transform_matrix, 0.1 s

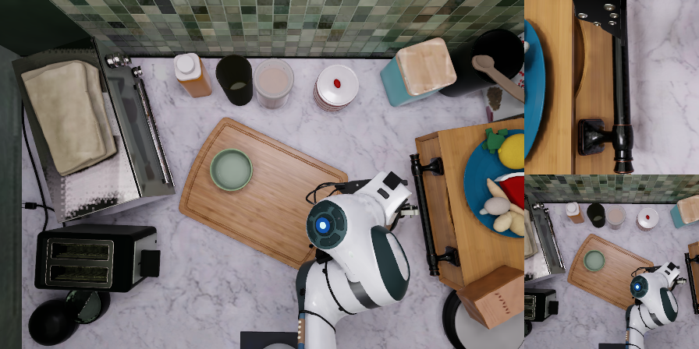R 457 -250 185, 4 -58 -81, -6 81 -59, 51. Camera 503 40 942, 4 2 -100, 1 -100 -2
matrix: -0.997 -0.060 0.040 0.457 -0.072 0.808 -0.584 -0.250 0.003 -0.585 -0.811 0.185; gripper: 0.051

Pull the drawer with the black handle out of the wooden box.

matrix: -0.992 -0.094 0.084 0.445 -0.126 0.783 -0.609 -0.262 -0.009 -0.615 -0.788 0.187
